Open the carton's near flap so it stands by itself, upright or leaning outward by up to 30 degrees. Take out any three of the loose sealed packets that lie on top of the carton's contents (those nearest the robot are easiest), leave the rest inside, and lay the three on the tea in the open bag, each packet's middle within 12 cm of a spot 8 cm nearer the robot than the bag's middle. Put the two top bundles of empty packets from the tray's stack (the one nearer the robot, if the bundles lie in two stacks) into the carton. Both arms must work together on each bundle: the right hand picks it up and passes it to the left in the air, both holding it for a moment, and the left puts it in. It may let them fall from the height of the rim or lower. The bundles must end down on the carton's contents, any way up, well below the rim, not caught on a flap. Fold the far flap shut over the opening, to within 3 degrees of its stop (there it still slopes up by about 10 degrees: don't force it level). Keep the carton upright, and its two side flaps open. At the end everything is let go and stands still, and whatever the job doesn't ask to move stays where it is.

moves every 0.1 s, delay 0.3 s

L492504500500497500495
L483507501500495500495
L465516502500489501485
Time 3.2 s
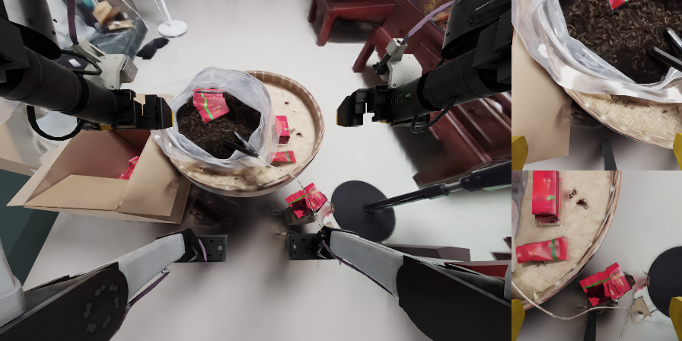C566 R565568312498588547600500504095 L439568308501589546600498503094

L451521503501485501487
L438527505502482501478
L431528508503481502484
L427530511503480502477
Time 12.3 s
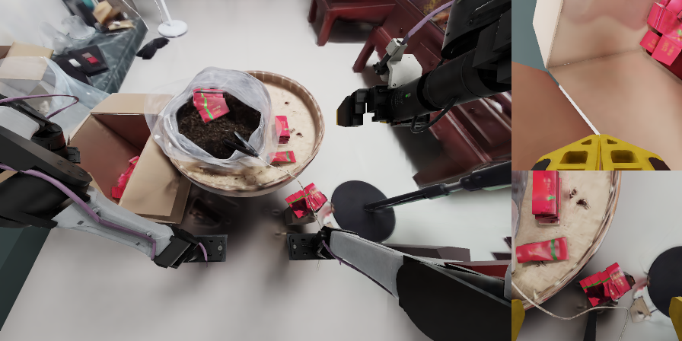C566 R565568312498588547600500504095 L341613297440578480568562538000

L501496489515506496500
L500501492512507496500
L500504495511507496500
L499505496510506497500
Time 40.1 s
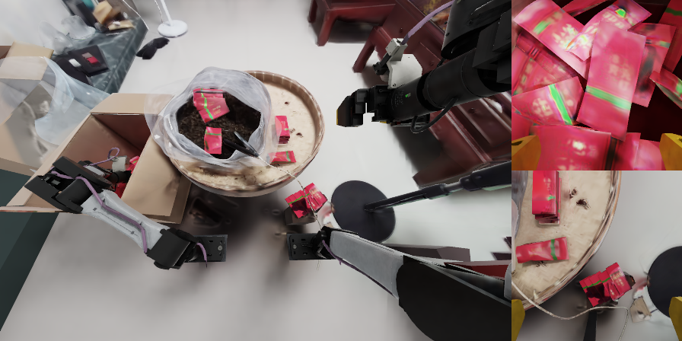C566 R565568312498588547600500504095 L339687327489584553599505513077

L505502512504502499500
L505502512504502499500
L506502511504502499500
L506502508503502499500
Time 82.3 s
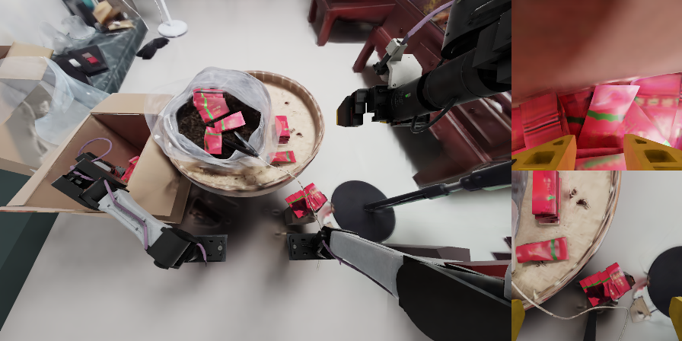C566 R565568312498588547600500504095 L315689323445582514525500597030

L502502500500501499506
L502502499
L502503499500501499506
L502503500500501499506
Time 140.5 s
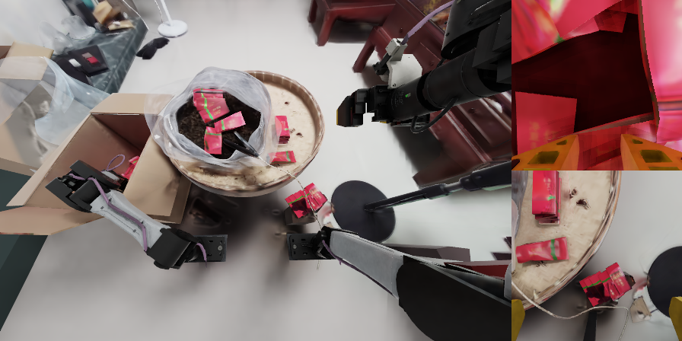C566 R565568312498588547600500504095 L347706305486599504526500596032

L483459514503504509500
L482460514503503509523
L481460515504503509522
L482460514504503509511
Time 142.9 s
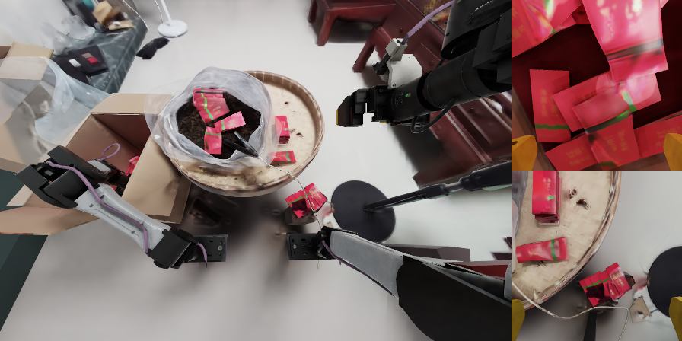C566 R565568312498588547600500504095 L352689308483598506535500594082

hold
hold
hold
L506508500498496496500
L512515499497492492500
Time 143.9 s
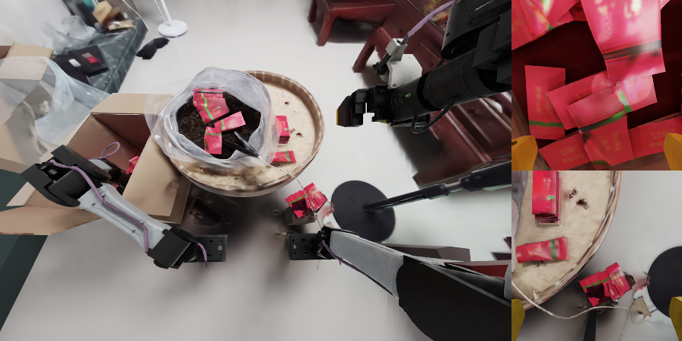C566 R565568312498588547600500504095 L352690310486599504529501596082

L530534492494485484500
L525526493496489487500
L521526493497492490500
L517524493497494492500
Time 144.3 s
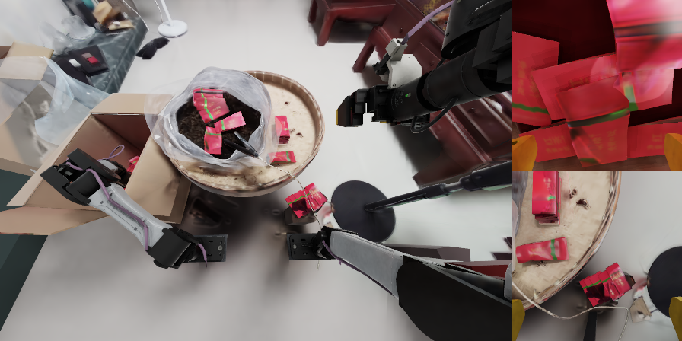C566 R565568312498588547600500504095 L357698309497600497516504599082

L513525495498495493500
L513521495498496494500
L514520495498497494500
L513518494498498494500
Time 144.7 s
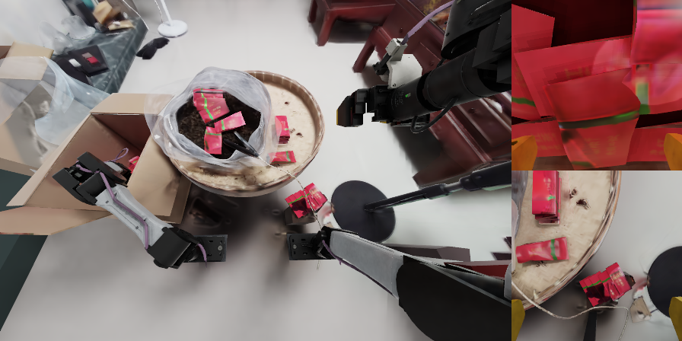C566 R565568312498588547600500504095 L360704309503600494509505599082

L513521494498498494500
L513524495499498495500
L514527494499498495500
L515529493499498495500
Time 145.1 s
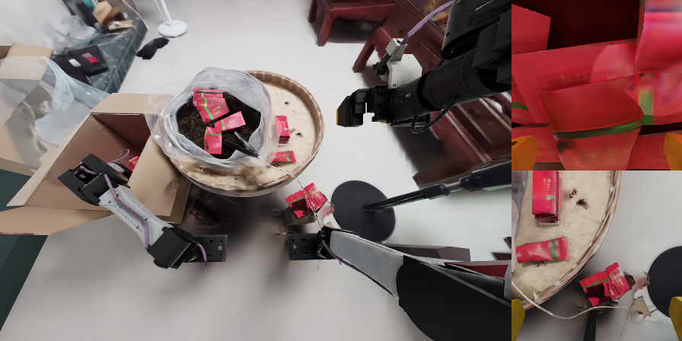C566 R565568312498588547600500504095 L360706309504600494508506600082

L515529493499498495500
L515529493499498496500
L515529493500498496500
L514528493500498496500
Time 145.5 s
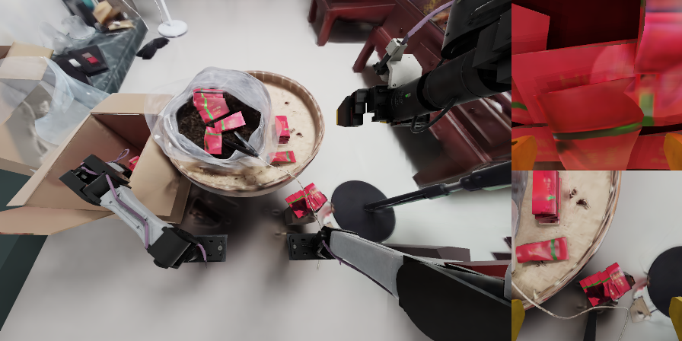C566 R565568312498588547600500504095 L360706309505600493508506599082

L515528493500498496500
L515528493500498496500
L515528493500498496500
L515528493500498496500
L514528493500498496500
L512519494499498495500
L510510496499498493500
L507500497499498492500
L505492497500498491500
L505494498500498492500
L509498496499499493500
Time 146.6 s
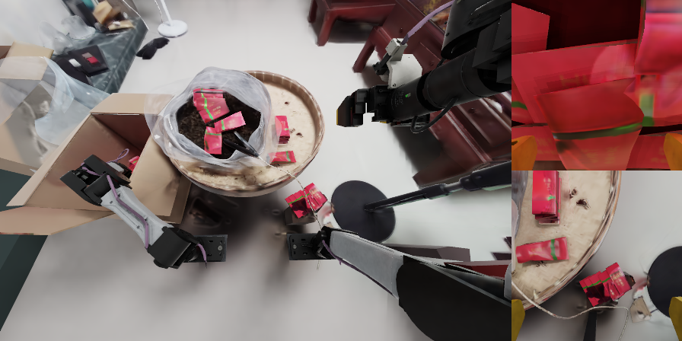C566 R565568312498588547600500504095 L360706309506600492508507599082

L517504492498499493500
L522507490498499493500
L524506491499499494500
L514501496500499496500
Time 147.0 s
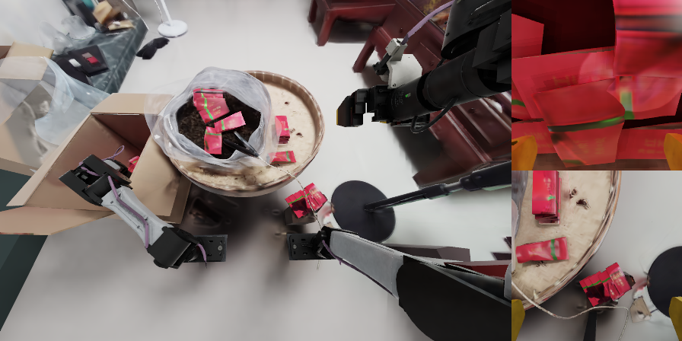C566 R565568312498588547600500504095 L358703311508600494508505600082

L510497499
L511497500
L513497499500499497500
L516498499500499497500
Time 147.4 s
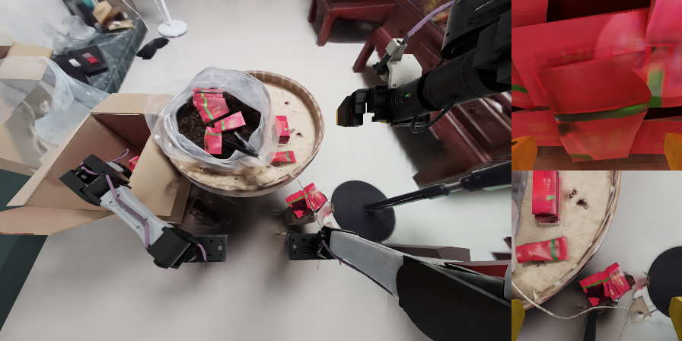C566 R565568312498588547600500504095 L363705308511599492508507599082

L515498500500499497500
L513498500500499497500
L510498500500498496500
L508498499500498496500
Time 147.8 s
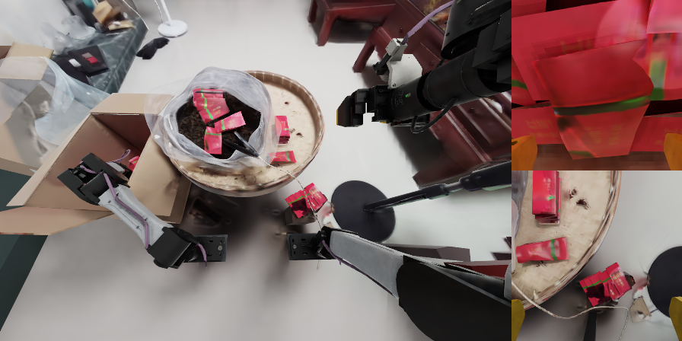C566 R565568312498588547600500504095 L365705307511599493508507599082

L508498499500498496500
L508498499500499496500
L508498499500499497500
L507498498499499497500
L505498499
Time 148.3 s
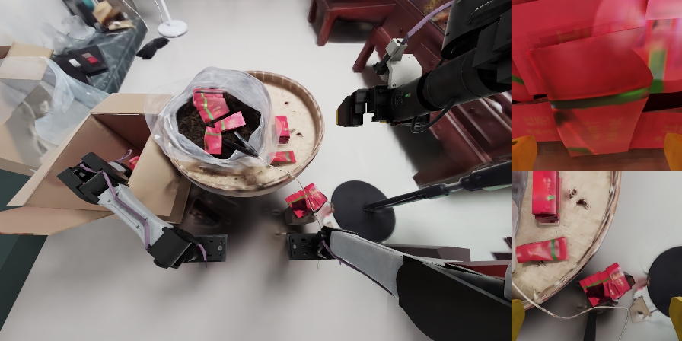C566 R565568312498588547600500504095 L366705308511599493508506599082

L503498499
L502498499
hold
hold
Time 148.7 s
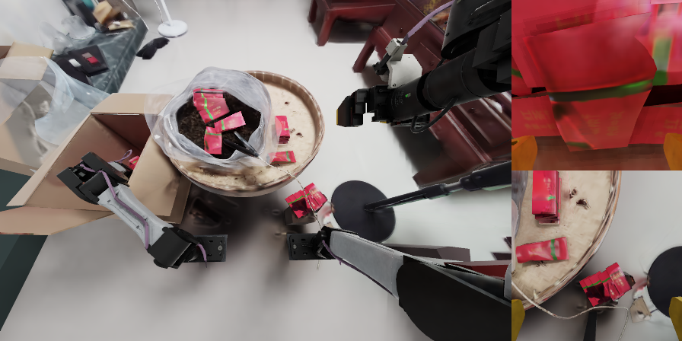C566 R565568312498588547600500504095 L367705307513599493507506600082

L497499501
L496499502
L496500502
L496499502
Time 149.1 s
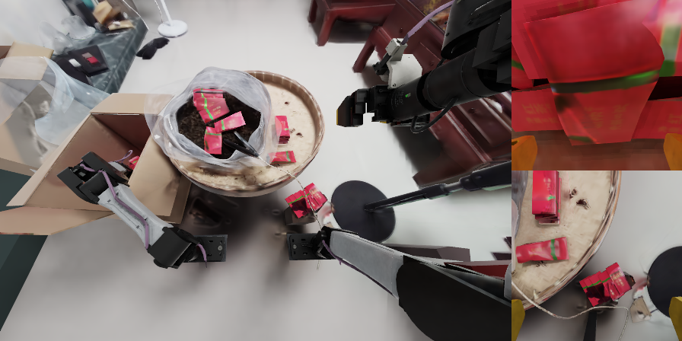C566 R565568312498588547600500504095 L368705307515599492507507599082

L496499502
L496499502
L496500502
L496500502
L497500502
L498500501
hold
L499503500
L500506499
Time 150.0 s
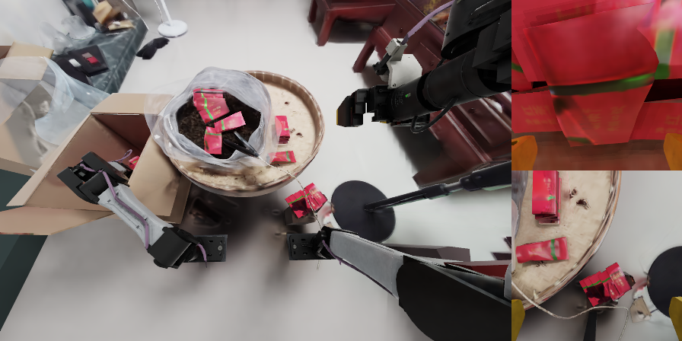C566 R565568312498588547600500504095 L368704307514599492507507600082

L500509499
L502513498
L504516497
L507520495
L510524492498500497500
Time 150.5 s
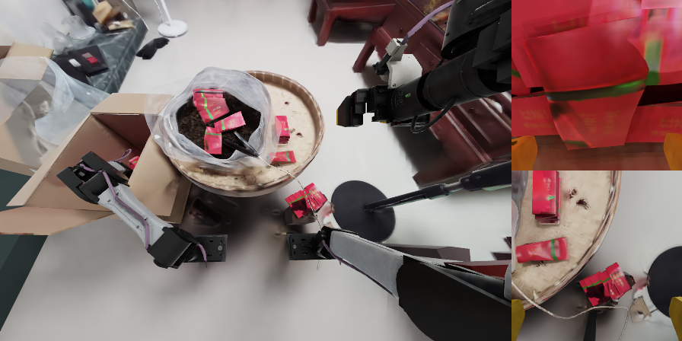C566 R565568312498588547600500504095 L366704308512599494507506600082

L513528489497500496500
L514528489497500496500
L513528490497500496500
L513527490497500496500
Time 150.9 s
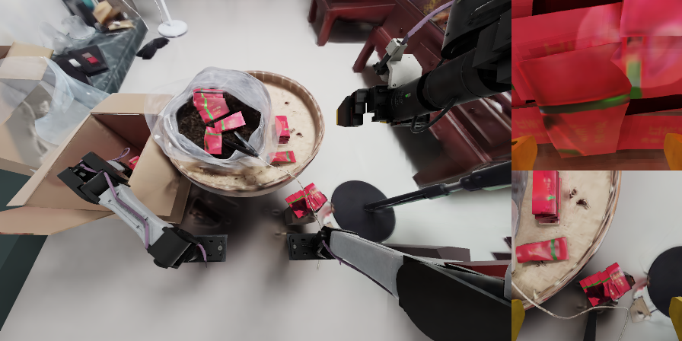C566 R565568312498588547600500504095 L364704310510599495507504600082

L513530490497500496500
L500500500500500500500
hold
hold
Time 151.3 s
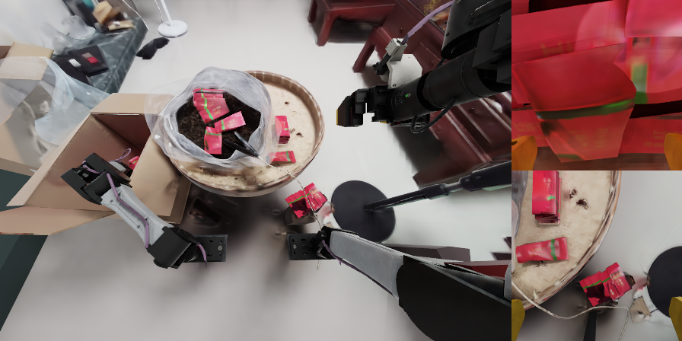C566 R565568312498588547600500504095 L364706310511599494507505600082

L500502500
L501502499
L501502499
L501502499
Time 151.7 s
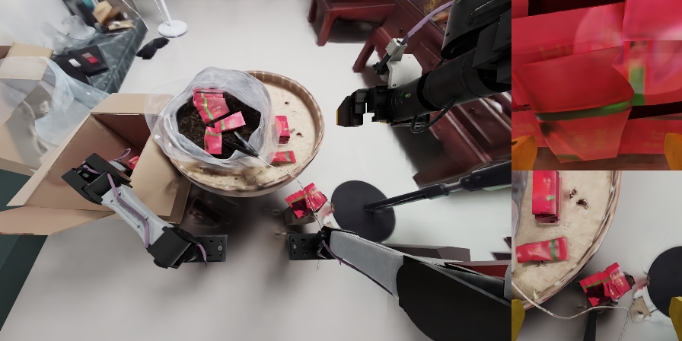C566 R565568312498588547600500504095 L364706310511599495507505600082

L502502499
L501502499
L502496490497502500495
L503490482495504501495
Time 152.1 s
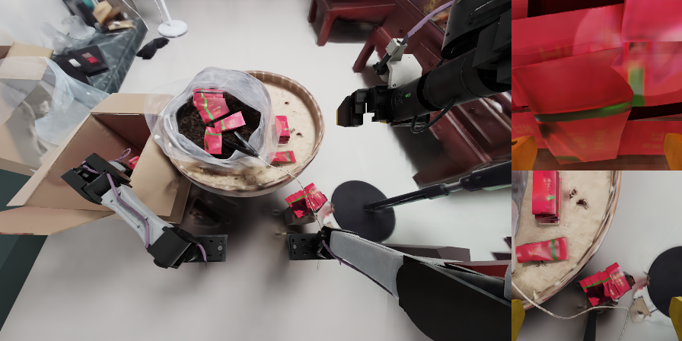C566 R565568312498588547600500504095 L364706310511599495507504600082

L502493473495504500491
L499497470496503500491
L493505479499502501491
L493510486499501501491
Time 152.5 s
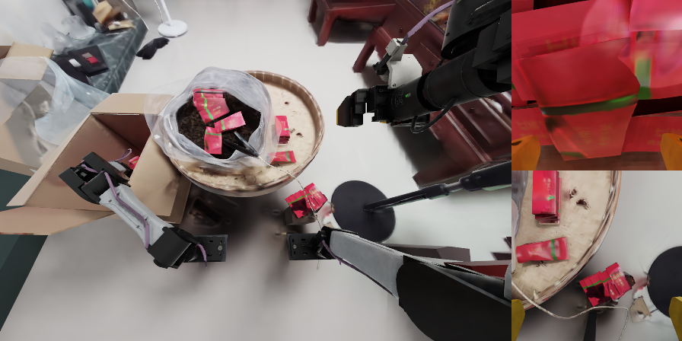C566 R565568312498588547600500504095 L365705308510599493508506599077

L495513494500502501492
L499517497
L502517496
L505516495498501498500
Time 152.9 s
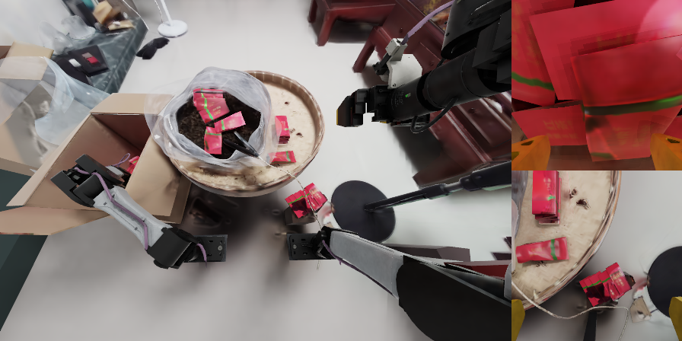C566 R565568312498588547600500504095 L364705303509599492509507599063

L508515487497501497500
L507514482497501496500
L507514477497501496500
L508514472497501496500
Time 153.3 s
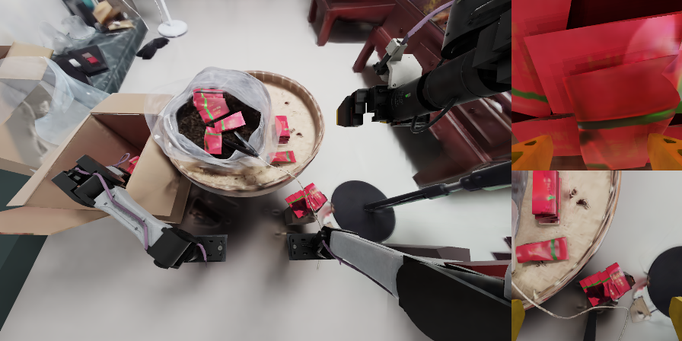C566 R565568312498588547600500504095 L362706304506600493509506599061

L508513470497501496500
L508510470497501496500
L507507466495500496500
L507507462494500496500
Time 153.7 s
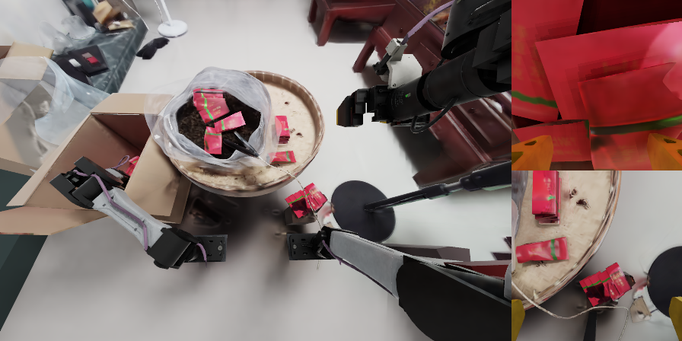C566 R565568312498588547600500504095 L362708302506600495510505599061

L507508465493500496500
L507508470493500496500
L507496475493499496500
L506485477493499496500
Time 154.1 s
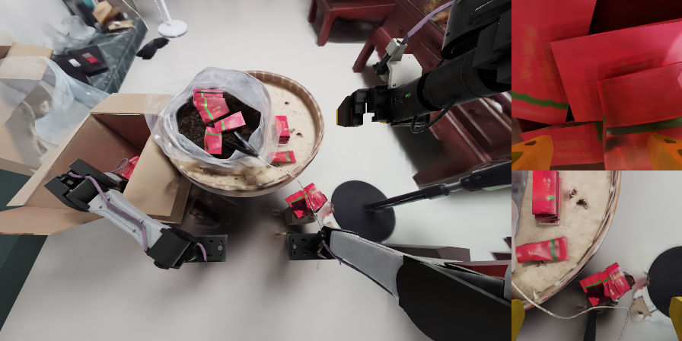C566 R565568312498588547600500504095 L362708299506600497511502599061

L507477482493499496506
L505472492494499497506
L504477504496500498520
L504484507497500498517
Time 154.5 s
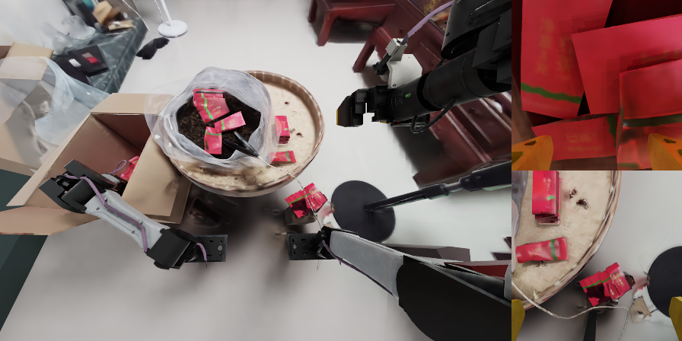C566 R565568312498588547600500504095 L362706296507600495511504599062

L507492507497500497509
L507496507497500497500
L504496507498499498500
L503497506498499498500
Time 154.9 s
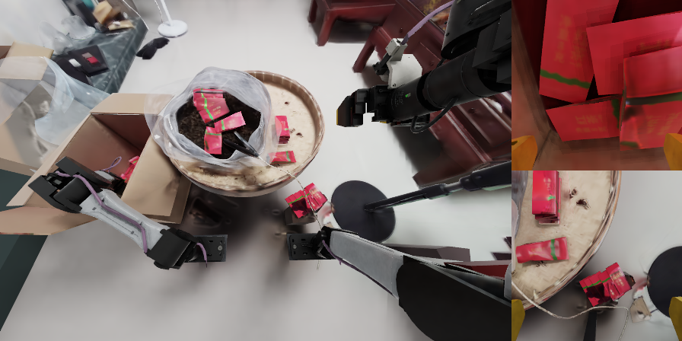C566 R565568312498588547600500504095 L362700296507599493510506599082

L504498505498499497500
L504498503498499497500
L504500500498499497500
L506502497498499497500
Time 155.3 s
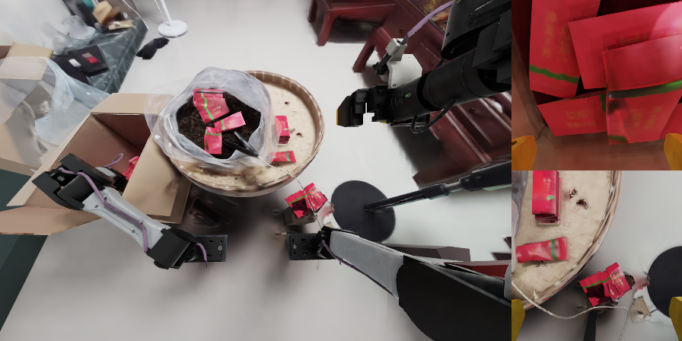C566 R565568312498588547600500504095 L363699299507599493511507599083

L506503496498499497500
L506503496498499497500
L506503496498499497500
L505503497498499497500
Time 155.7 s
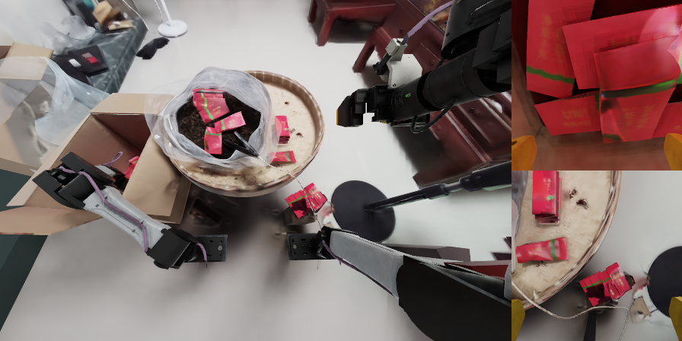C566 R565568312498588547600500504095 L362698300507599493511507599083

L504503498
L503503498
L504505497
L505506497
L504505498
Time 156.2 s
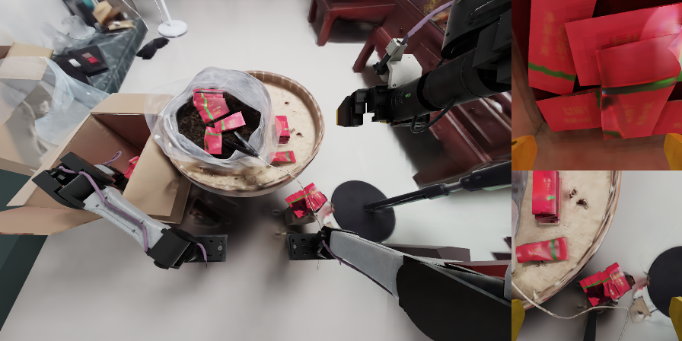C566 R565568312498588547600500504095 L362697300508599492510507599083

L502503499
hold
hold
hold
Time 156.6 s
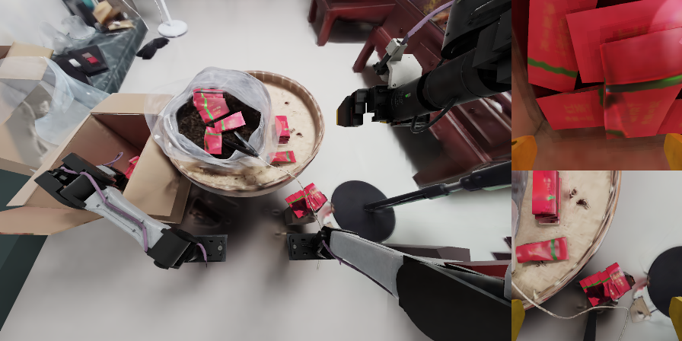C566 R565568312498588547600500504095 L364698299510599491510508599083

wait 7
L491502508499500504500
L483505516498500507500
L477508522497500509500
L480510520495500508500
L489508509494499505500
L497506498495498502500
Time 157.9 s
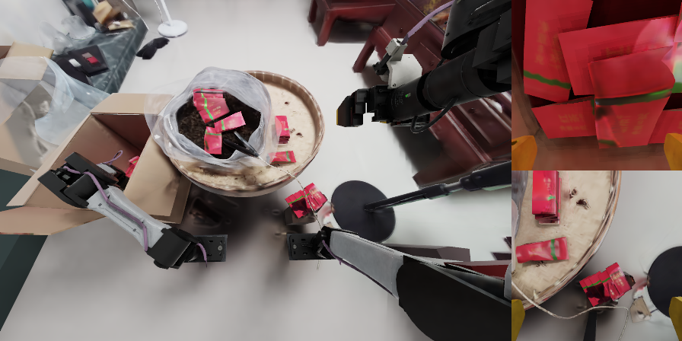C566 R565568312498588547600500504095 L360699303505600491510508599083

L503503491495498499500
L503508492496499499500
L503514493497499499500
L502517494
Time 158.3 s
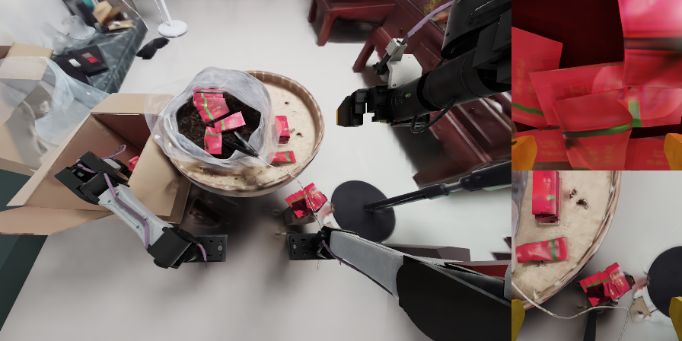C566 R565568312498588547600500504095 L355701310498599490510510599083

L502518494
L500514496
L498508497
L497507498
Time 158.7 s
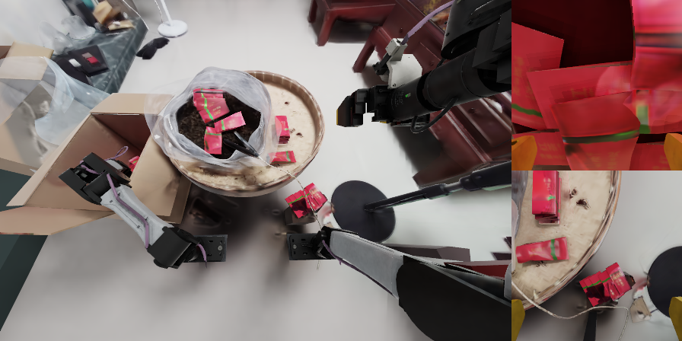C566 R565568312498588547600500504095 L356704309499599488509512599083

L497509498
L498512498
L498513498
L499513497
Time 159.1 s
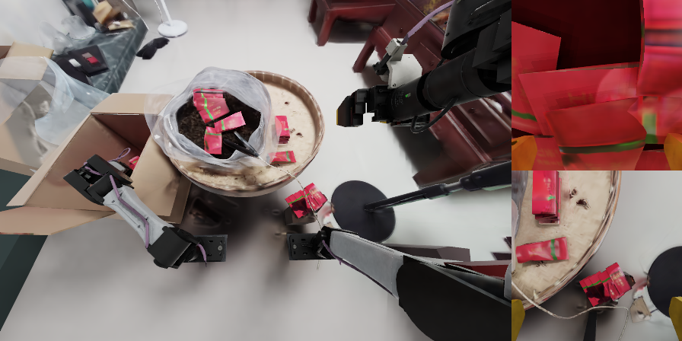C566 R565568312498588547600500504095 L357707308500599487509513599083

L499513497
L499513497
L499513497
L499512496
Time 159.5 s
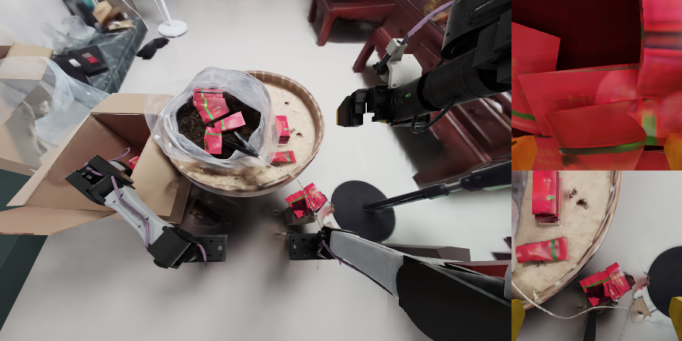C566 R565568312498588547600500504095 L357707308500599487509513599083

L499512496
L499512497
L499512497
L499512494
L499512491
L499513488
L500513485
L501513483
L501512479
L502511475
L503510471496500500500
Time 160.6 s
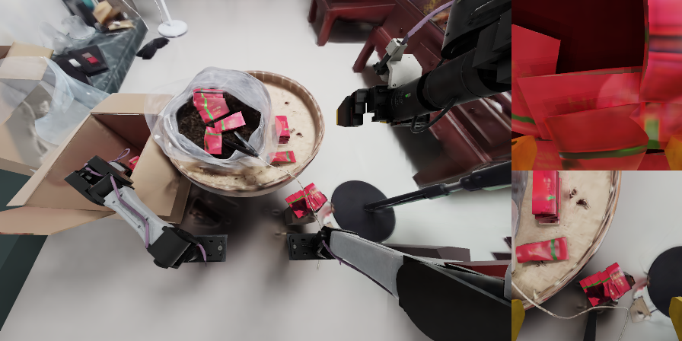C566 R565568312498588547600500504095 L356707308500599488509512599083

L503510468495500500500
L503509466494499500500
L504508464493499499500
L505505470494500499500
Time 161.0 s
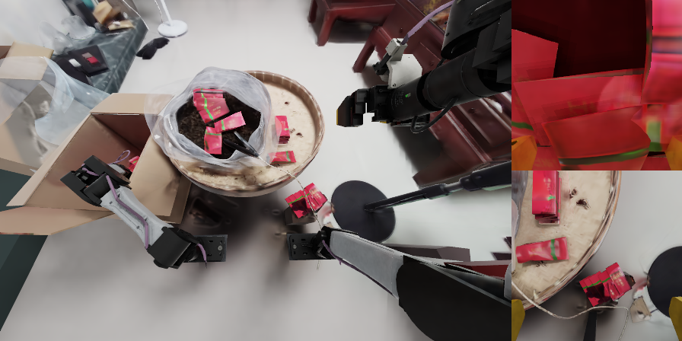C566 R565568312498588547600500504095 L356708308498600493510507599083

L505500480496502498500
L506499478495502498500
L506499478495501498500
L506498478494501497500
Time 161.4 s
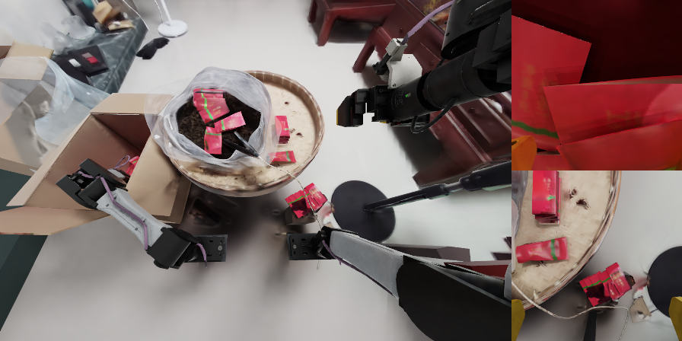C566 R565568312498588547600500504095 L356710302497600491507509599083

L506498478494500497500
L506498478494500497500
L506498478494500497500
L507498478494500496500
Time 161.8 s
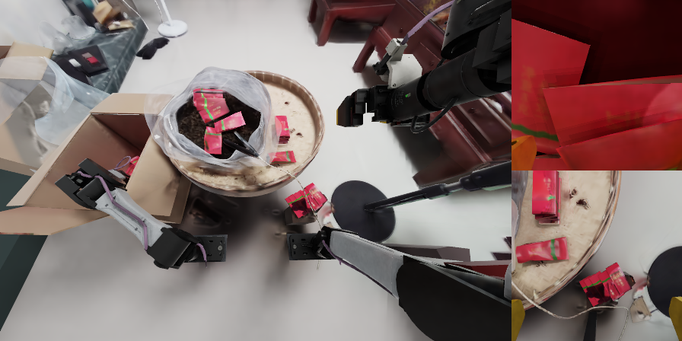C566 R565568312498588547600500504095 L356711302496600493508508599083

L506498478494500496500
L506498478494500496500
L507498479494500496500
L507498479493499497500
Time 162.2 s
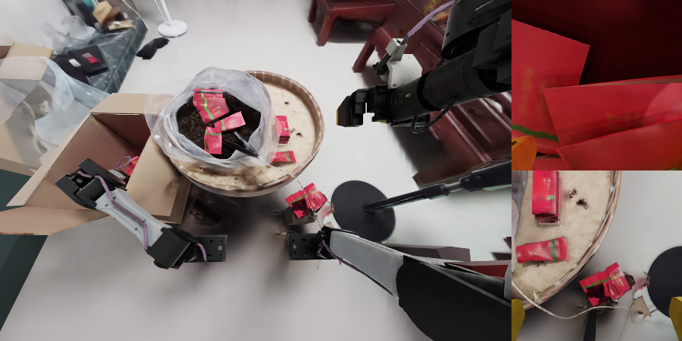C566 R565568312498588547600500504095 L356711302496600493509508599083

L507498479493499497500
L506499480493499497500
L506499480493499497500
L504497491493499497500
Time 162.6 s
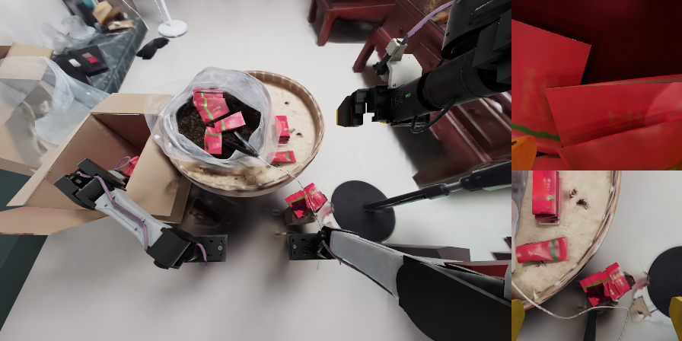C566 R565568312498588547600500504095 L356710302496600493509507599083

L502495503493499497500
L503484504494499497500
L505475509498499498500
L512471510501497496500
L514466516504495495500
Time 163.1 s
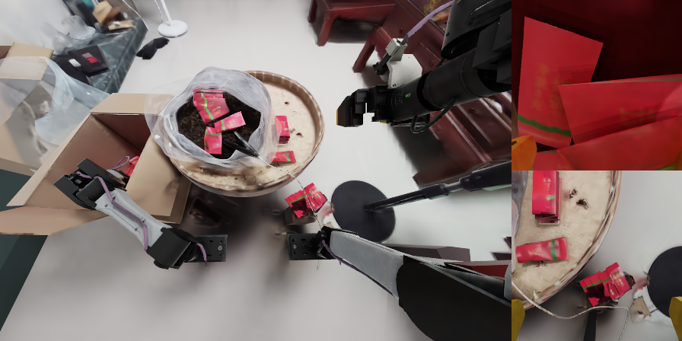C566 R565568312498588547600500504095 L355709300497599488509512599083

L508468521507495497500
L504472525509495498500
L503476525509495498500
L504479524509495498500
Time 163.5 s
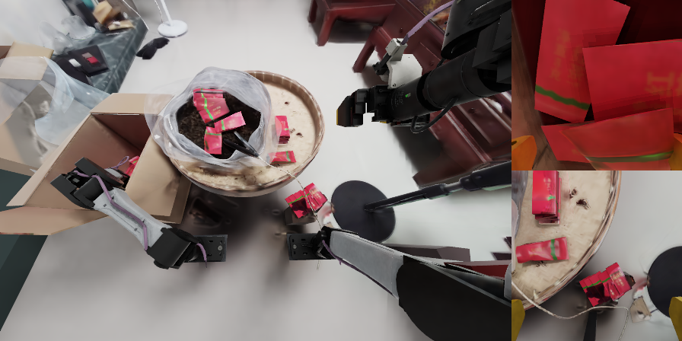C566 R565568312498588547600500504095 L360706297504598483506517598083

L504480523508495498500
L501480523508497499500
L497481524508498501500
L495481523507499502500
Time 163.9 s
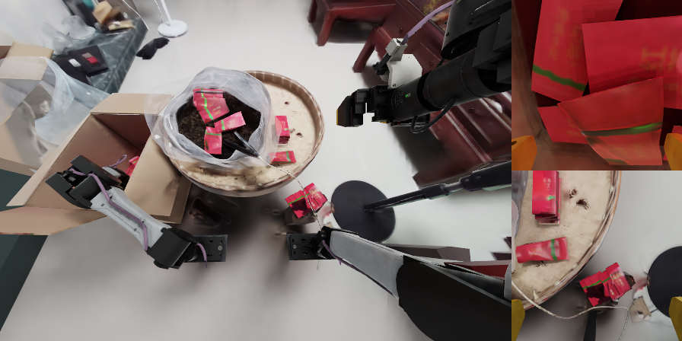C566 R565568312498588547600500504095 L363704298508599485502515599083

L494481523507500502500
L493482523507500502500
L493482522507500502500
L493484520506500502500
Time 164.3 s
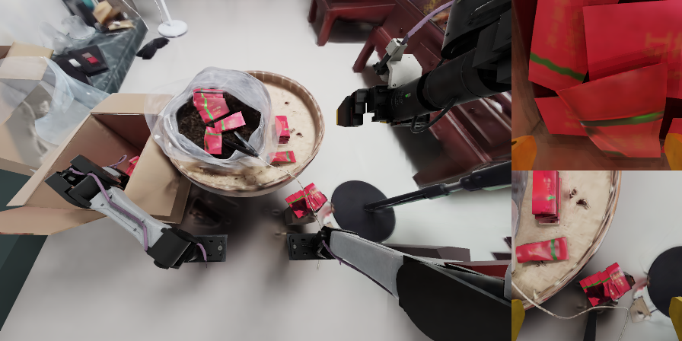C566 R565568312498588547600500504095 L364703298510598486500514599083

L494488514505500502500
L496495507
L498500501
L499503499
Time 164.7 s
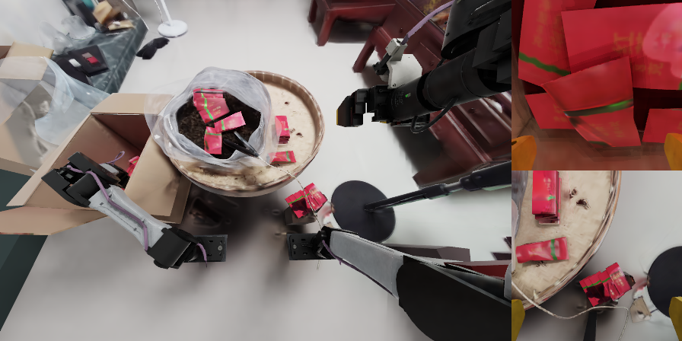C566 R565568312498588547600500504095 L363699303509599490500510600083

L499503499
L499502499
L499502499
L499502500
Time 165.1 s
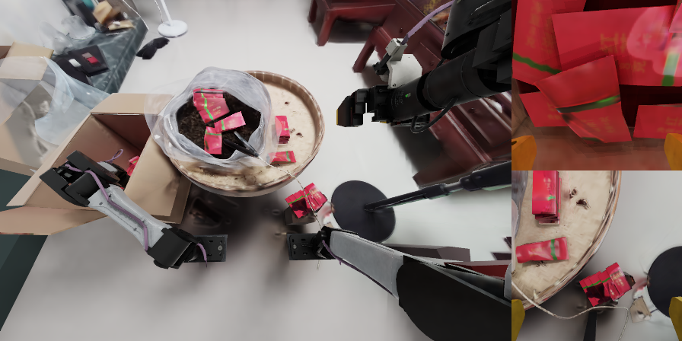C566 R565568312498588547600500504095 L363698304509599492500508600083

L500502500
L500502499
L500502499
L501502499
L501502499
L501502498
L501502498
